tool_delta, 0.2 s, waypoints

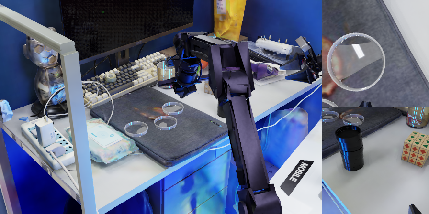R 421 588 1223, -95 32 1, 2 2 100, 72. L 64 624 1133, -11 89 44, 97 -1 26, 0. Camera 725, 0 51 86, 100 0 0

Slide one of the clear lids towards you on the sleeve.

R500500500500500500501 L495492503501498499500
